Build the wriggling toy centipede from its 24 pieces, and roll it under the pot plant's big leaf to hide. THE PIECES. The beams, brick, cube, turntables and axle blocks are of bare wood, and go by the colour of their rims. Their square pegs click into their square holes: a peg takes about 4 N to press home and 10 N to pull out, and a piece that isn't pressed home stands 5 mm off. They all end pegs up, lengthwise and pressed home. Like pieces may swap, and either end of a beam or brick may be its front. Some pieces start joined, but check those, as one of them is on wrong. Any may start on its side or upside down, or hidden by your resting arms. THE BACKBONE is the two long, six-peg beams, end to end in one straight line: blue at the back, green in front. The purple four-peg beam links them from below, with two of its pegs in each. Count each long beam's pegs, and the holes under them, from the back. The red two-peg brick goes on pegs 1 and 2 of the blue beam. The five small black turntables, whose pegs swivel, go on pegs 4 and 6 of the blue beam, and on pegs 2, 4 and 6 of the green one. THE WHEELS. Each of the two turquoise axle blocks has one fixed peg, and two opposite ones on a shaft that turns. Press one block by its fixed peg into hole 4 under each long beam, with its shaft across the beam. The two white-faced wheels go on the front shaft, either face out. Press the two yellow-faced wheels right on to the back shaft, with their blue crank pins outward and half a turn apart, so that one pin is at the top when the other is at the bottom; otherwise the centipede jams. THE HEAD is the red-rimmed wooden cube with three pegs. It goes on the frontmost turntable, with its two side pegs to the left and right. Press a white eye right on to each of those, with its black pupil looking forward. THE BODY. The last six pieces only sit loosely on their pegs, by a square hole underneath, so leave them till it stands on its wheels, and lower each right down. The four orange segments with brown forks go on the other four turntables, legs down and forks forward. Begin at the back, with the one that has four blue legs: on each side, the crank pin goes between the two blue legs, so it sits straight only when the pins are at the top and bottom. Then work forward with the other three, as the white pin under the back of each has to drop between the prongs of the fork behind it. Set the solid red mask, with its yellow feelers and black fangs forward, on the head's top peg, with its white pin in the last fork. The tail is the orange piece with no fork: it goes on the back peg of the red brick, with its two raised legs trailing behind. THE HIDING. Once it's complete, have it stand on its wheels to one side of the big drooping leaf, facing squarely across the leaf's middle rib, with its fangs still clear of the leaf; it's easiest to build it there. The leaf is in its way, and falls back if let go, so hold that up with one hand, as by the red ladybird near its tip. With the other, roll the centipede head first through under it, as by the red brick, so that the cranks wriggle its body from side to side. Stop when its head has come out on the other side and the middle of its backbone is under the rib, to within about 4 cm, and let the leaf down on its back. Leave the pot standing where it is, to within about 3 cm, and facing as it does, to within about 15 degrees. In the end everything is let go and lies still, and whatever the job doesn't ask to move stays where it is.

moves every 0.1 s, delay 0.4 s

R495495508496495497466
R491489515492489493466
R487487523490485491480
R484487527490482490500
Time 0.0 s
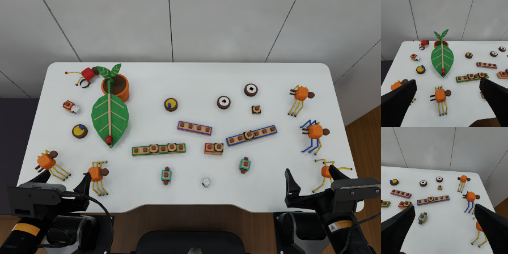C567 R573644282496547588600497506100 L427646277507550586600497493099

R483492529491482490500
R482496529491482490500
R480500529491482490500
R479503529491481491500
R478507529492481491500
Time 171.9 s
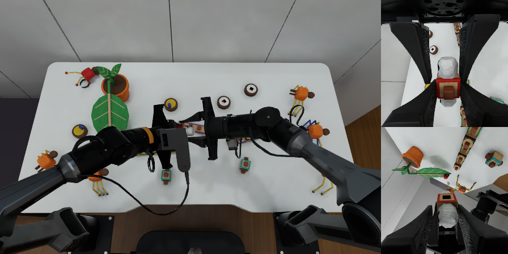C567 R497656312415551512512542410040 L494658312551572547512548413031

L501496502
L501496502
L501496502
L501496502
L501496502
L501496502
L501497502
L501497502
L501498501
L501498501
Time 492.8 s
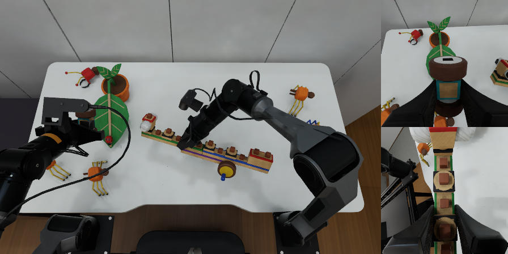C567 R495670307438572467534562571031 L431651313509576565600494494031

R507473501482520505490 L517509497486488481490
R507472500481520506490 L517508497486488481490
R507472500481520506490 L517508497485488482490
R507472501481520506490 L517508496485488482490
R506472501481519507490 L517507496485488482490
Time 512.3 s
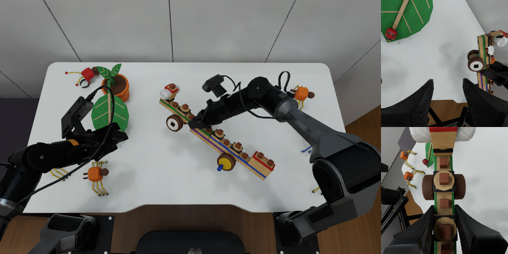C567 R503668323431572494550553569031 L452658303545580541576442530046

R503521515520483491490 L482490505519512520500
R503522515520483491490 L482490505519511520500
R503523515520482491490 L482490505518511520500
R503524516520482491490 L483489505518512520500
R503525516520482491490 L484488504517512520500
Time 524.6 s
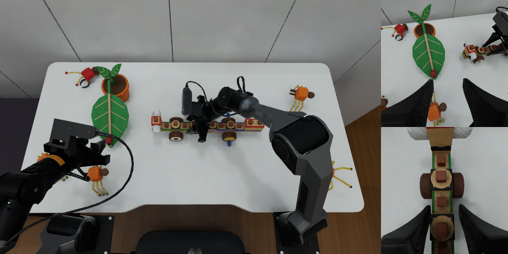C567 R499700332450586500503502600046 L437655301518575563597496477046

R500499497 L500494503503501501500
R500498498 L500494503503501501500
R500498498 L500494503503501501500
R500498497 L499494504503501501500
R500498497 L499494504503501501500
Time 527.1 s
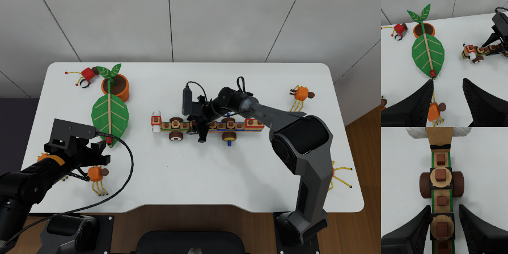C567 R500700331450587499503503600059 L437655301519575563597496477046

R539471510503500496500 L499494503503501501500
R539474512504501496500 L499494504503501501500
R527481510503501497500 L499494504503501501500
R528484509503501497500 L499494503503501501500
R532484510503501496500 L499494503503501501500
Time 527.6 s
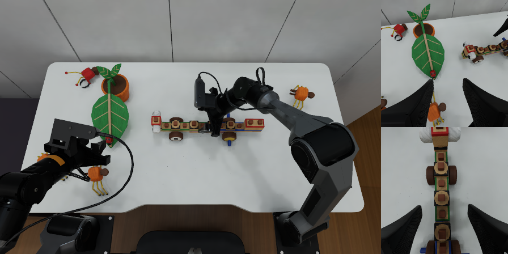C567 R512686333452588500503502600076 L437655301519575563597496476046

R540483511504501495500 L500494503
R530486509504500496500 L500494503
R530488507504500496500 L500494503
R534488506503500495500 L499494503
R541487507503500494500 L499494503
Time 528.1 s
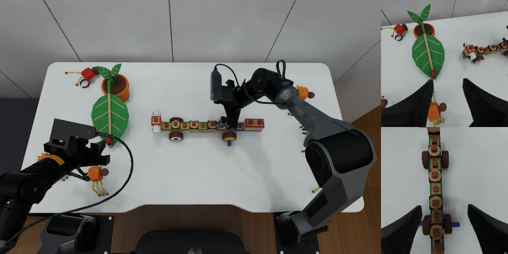C567 R526680336457590503505499600076 L437655302519575563597496476046

R531490506503500496500 L499494503
R532491505503500496500 L500494503
R535491503503500495500 L500494503
R543491502502500493500 L500494503
R532493502502500495500 L499494503
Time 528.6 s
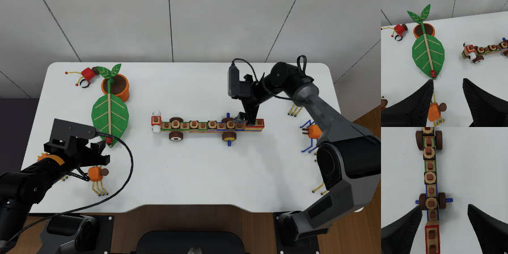C567 R540677339464593506507496600076 L437655302519575563597496476046

R533494500502500495500 L499494503
R535493500502500494500 L499494503503500501500
R543494498501501493500 L499494503503500501500
R532496498501500494500 L499494503
R533497496500500495500 L499494503503501502500
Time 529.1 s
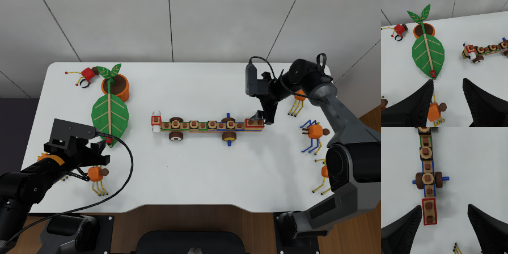C567 R553676339470595509507493599076 L437655302519575563597496476046

R535497495500500494500 L499494504503501502500
R543497492499501493500 L499494504503501502500
R532498494500500494500 L499494504503501501500
R532499492499500495500 L499494504503501501500
R535501489498501495500 L499494504503501501500
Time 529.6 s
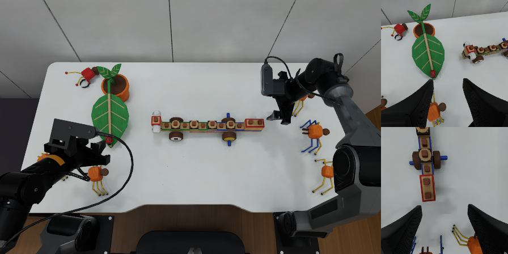C567 R567675339477597510509492599076 L437655302518575563597496477046

R541502486498501494500 L500494503503501501500
R531501489498500495500 L500494503503501501500
R531502487498500494500 L499494503503501501500
R533504485497501494500 L499494504503500501500
R537505483497501494500 L499494503503501501500
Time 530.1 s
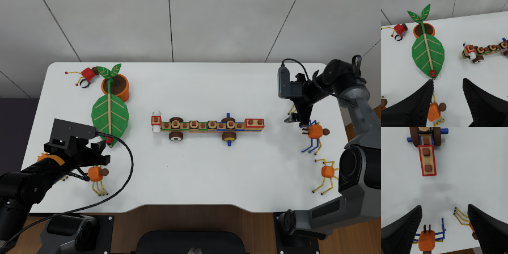C567 R582675336486599509511493599076 L437655302519575563597496476046

R530504486497501495500 L499494503503501501500
R525504487498500496500 L499494504503501502500
R520504488498500497500 L500494503503501501500
R519505489498500497500 L499494503503500501500
R517504491499500497500 L499494503503501501500
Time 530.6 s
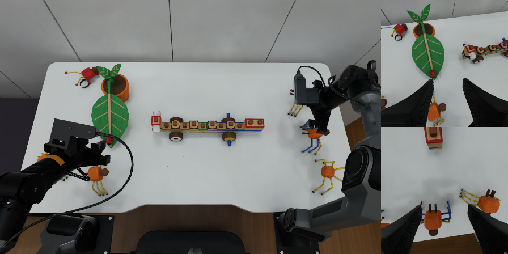C567 R596677331493600505513496599076 L437655302519575563597496476046

R514503493 L499494504503501501500
R512503494500500498500 L499494504503501502500
R511502496 L499494503503501502500
R510502497500500498500 L499494503503500501500
R510501497 L499494504503500501500
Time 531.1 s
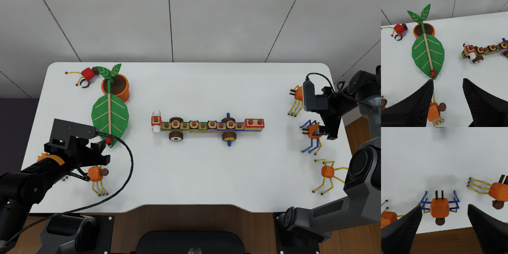C567 R602679326496600502514499599076 L437655302519575563597496476046

R510502496500500498500 L499494504503501501500
R507502497 L499494504503501502500
R505501499 L499494504503501502500
R503500500 L499494503503501501500
R502500501 L499494504503501501500
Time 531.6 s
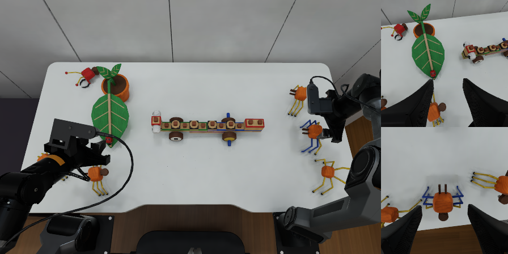C567 R606680324498600501514499599076 L437655302519575563597496477046

R502500501 L499494504503501502500
R503499501 L499494503503501501500
R502500501 L499494503503501501500
R502500501 L499494504503501501500
R502500501 L500494503503501501500
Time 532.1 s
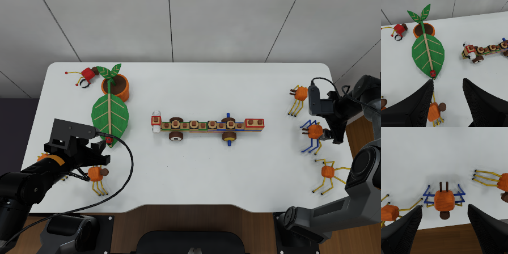C567 R606680324499600501515500599076 L437655302519575563597496476046

R502500501 L500494503503501501500
R502500501 L499494503503501501500
R502500500 L499494504503500501500
L499494503503501501500
L499494503503501501500
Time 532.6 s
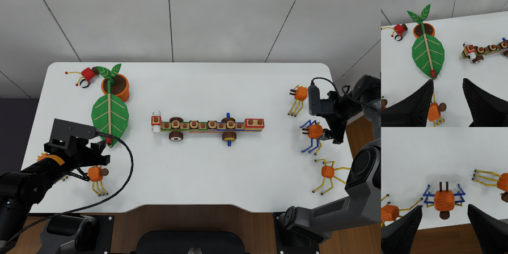C567 R606680324499600501515499599076 L437655302519575563597496476046

L499494503503501502500
L500494503503501501500
L499494503
L499494503503500501500
L499494503503501502500
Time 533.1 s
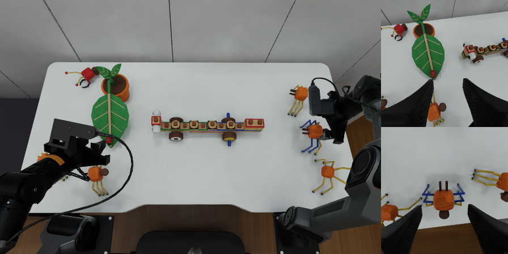C567 R607680324499600501514499599076 L437655302519575563597496476046

L499494503503500501500
L499494504503501502500
L499494504503501501500
L499494504503501502500
L499494504503501502500
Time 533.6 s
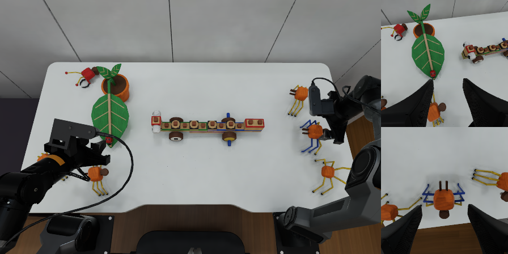C567 R607680324499600501514499599076 L437655302519575563597496476046

L499494504503501501500
L499494504503501501500
R501508499499500499500 L499494503503501502500
R502515498 L499494503503501501500
R502516498498500499500 L499494504503500501500
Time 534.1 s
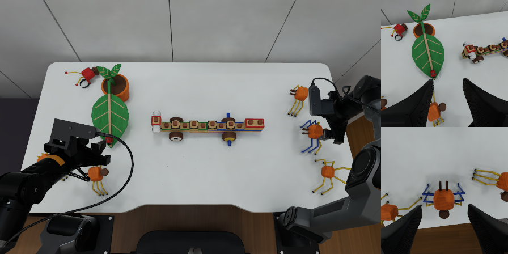C567 R607680324499600501514499599076 L437655301519575563597496476046

R501517500 L499494504503501501500
R500517500 L499494504503501501500
R499516500 L499494504503501502500
R499512500 L499494503503501501500
R499511500 L499494503
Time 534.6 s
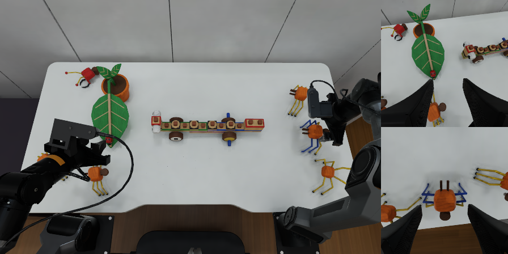C567 R607683324501600501513499599076 L437655302519575563597496476046

R499512500 L499494503503501502500
R499513500 L500494503503501501500
R499514500 L499494504503500501500
R499511500 L499494504503500501500
R499508500 L499494504503500501500
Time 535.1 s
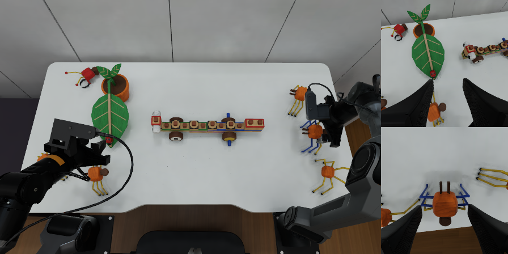C567 R608687324501600501513499599076 L437655302519575563597496476046

R499505500 L499494504503501502500
R499505499 L498494504503501502500
R499504499 L499494504503501502500
R499503500 L499494504503501502500
R499503500 L499494504503501502500
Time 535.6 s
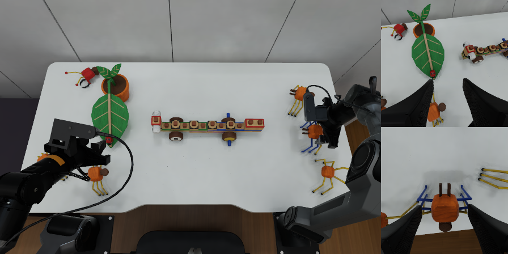C567 R608690324501600501513499599076 L437655301519575563597495477046

R499503500 L498494504503501501500
R499502500 L499493504503501501500
R499502500 L499494504503501501500
R499502500 L500494503503501501500
L499494503503501501500
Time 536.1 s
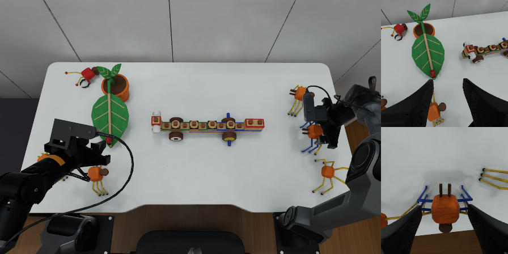C567 R608690324501600500513500599076 L437655301519575563597496477046

L499494503503501501500
L500494503503501501500
L500494503
L500494503
L499494503503500501500
L499494503
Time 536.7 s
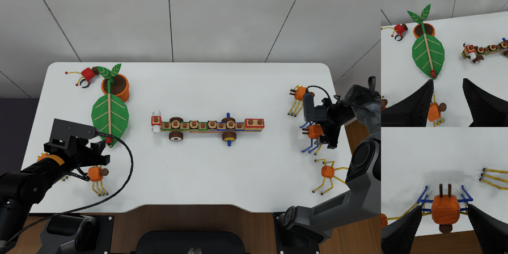C567 R608690323500600500513500599076 L437655302519575563597496476046

L499494503
L499494504503501502500
L499494504503501502500
L499494503503501502500
L499494504503501501500
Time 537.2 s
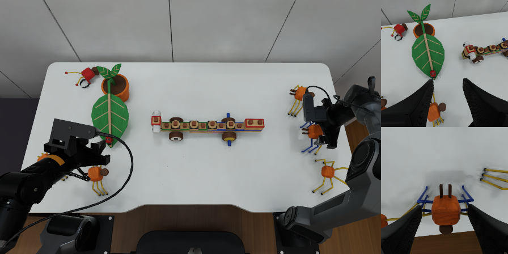C567 R608691323500600500514500599076 L437655302519575563597495477046

L499494504503501501500
L499494504503501502500
L499494503503501501500
L499494504503500501500
R500500500500500500460 L499494504503501502500
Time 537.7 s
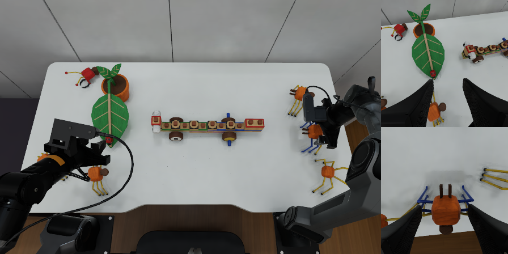C567 R608691323500600500514500599076 L437655302519575563597496476046

R500500500500500500460 L499494503503501501500
R500500500500500500460 L499494504503501501500
R500500500500500500460 L499494504503501502500
R500500500500500500460 L499494503503501501500
R500500500500500500460 L499494504503500501500
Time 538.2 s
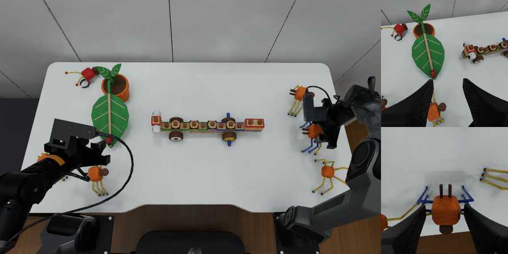C567 R608691323500600500514500599043 L437655301519575563597496476046

L499494504503501501500
L499494503503501501500
L499494503503501502500
L499494503503501501500
L499494504503500501500
L499494504503501502500
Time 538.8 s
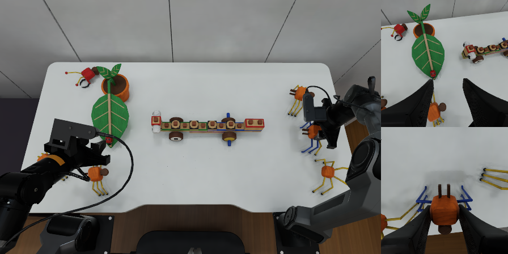C567 R608691323500600500514500599043 L437655302519575563597496476046

L499494503503501501500
L499494503503501501500
L499494504503501502500
L499494503503501501500
L499494503503500501500
L499494504503501502500
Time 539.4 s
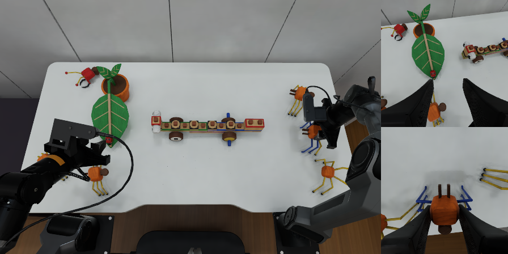C567 R608691323500600500514500599043 L437655302519575563597496476046

L499494503503501501500
L499494504503501501500
L499494504503501502500
L499494503503501501500
L499494503503500501500
L499494504503501502500
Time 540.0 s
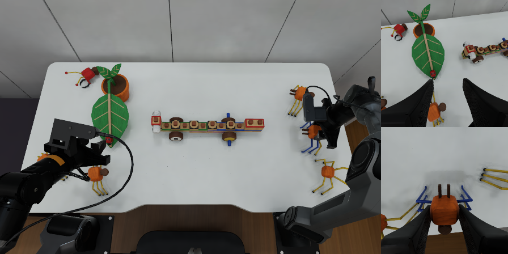C567 R608691323500600500514500599043 L437655302519575563597496476046

L499494503503501501500
L499494504503501501500
L499494504503501502500
L500494503503501501500
L499494503
L499494504503500501500
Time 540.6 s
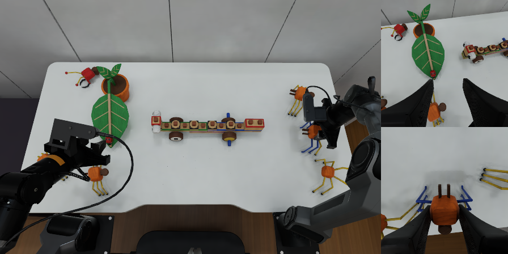C567 R608691323500600500514500599043 L437655302519575563597496476046

L499494504503500501500
R495488497499500502490 L499494503503500501500
R490476495498500503490 L499494504503501502500
R477473490496501506490 L499494504503501502500
R467472488495502507490 L499494504503501502500
R458475488495503509490 L499494504503501502500
R456475498500503508490 L499494504503501501500
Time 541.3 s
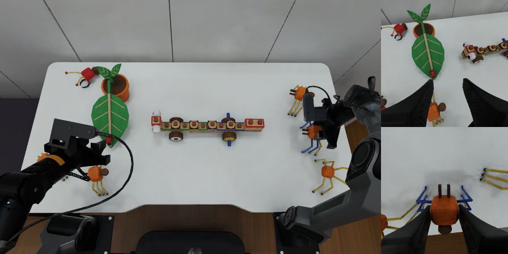C567 R607690322499600497514503599043 L437655301519575563597496477046

R457473508505502506490 L499494504503501501500
R457472515508502505490 L499494504503501501500
R469478512507501504490 L499494504503501501500
R470477513507501504490 L499494503503501501500
R467474514508501504490 L499494503503501501500
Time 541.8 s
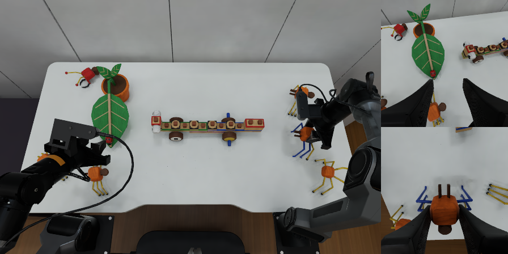C567 R594682319492599492516509598043 L437655301519575563597496476046

R461470516509500504490 L500494503
R469475513508500504490 L500494503
R469474511508500504490 L500494503
R466473511508500504490 L499494503503500501500
R460469513509500504490 L499494503
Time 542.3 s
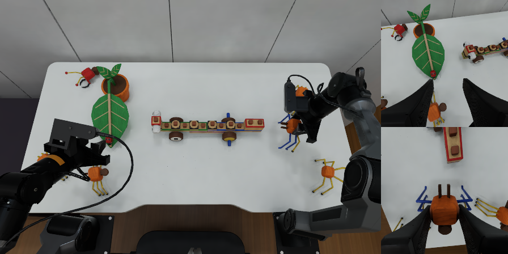C567 R581676324488599500516502599043 L437655302519575563597496476046

R468474510508500504490 L499494503
R467474508507499505490 L499494504503501502500
R464473507507498505490 L499494504503501502500
R458469509508498505490 L499494504503501502500
R467473506507499505490 L499494504503501501500
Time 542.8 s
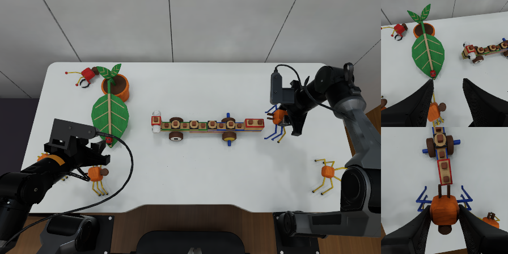C567 R568669328486599507515495599043 L437655302519575563597496477046

R466475504507499505490 L499494504503501501500
R462477503506498505490 L499494504503501501500
R455475504506497505490 L499494503503501501500
R465478503505498504490 L500494503503501501500
R466489503503497501490 L500494503503501501500
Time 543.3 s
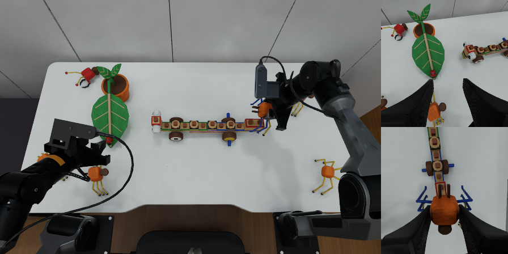C567 R557663330482598512513490599043 L437655302519575563597496476046

R464501502500496498490 L500494503503501501500
R461507502499495496490 L499494504503500501500
R471518503497496493490 L499494504503500501500
R483525503496496491490 L499494503503501501500
R492527504495497491490 L499494503503501502500
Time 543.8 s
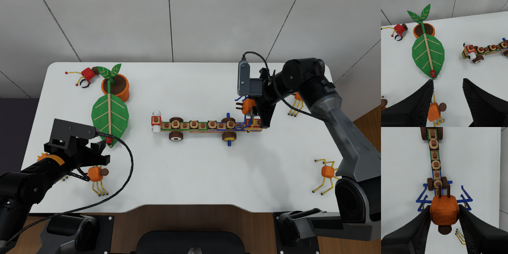C567 R542660331480597513509488599043 L437655302519575563597496476046

R496519504497498493490 L499494504503501502500
R498513504499498495490 L499494504503501501500
R499510503500498497490 L499494504503501501500
R499508503501498498490 L499494504503501502500
R499508503501499498490 L499494503503501501500
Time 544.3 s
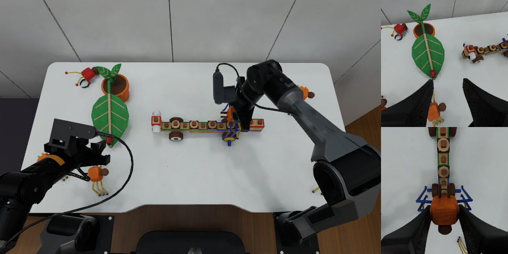C567 R535673330493600503502497600043 L437655301519575563597496477046

R499507502 L499494503503500501500
R500506501500499499490 L499494504503501502500
R500505501 L499494504503501501500
R499505501500499499490 L499494504503501501500
R500505501 L499494504503501502500
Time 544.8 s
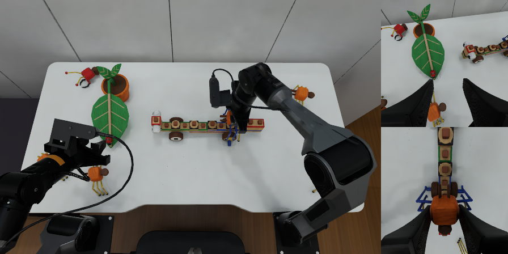C567 R536678330498600501500499600043 L437655302519575563597496476046

R499502501501499499490 L499494503503501501500
R499499501 L499494504503500501500
R498497501 L499494504503501502500
R498496501 L499494503503501501500
R498496501 L499494504503501501500
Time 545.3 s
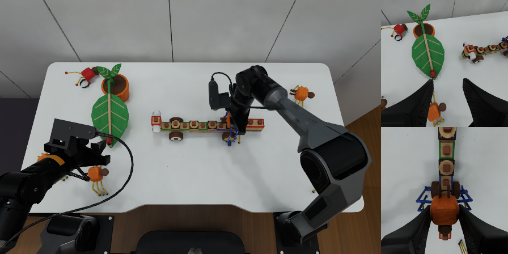C567 R536682330500600499500501600043 L437655302519575563597496476046

R498496501 L499494504503501502500
R498496501 L499494503503501501500
R498496501 L499494503
R498497501 L499494504503501501500
R499497501 L499494503503501501500
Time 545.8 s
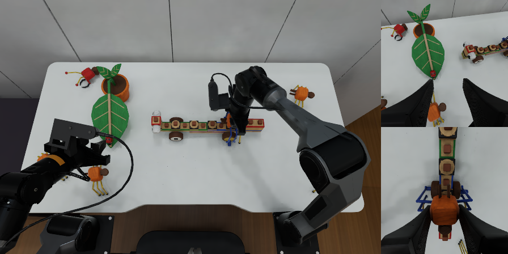C567 R536682330500600499500501600043 L437655302519575563597496476046

R499497501 L500494503503501501500
R499497501 L500494503
R499497501 L500494503
R499497501 L499494503503500501500
R499497501 L499494503
R499497501 L499494503503500501500
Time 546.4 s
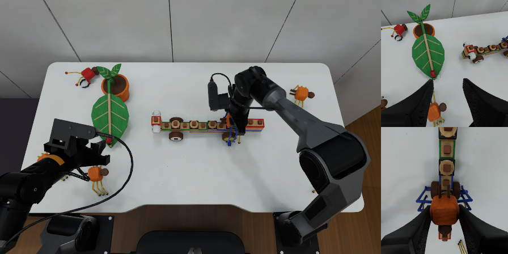C567 R536682330500600499499501600043 L437655302519575563597496476046

R499497501 L499494504503501502500
R499498501 L499494504503501502500
R499498501 L499494504503501502500
R499498501 L499494504503501502500
R499498501 L499494504503501501500
R499498501 L499494504503500501500
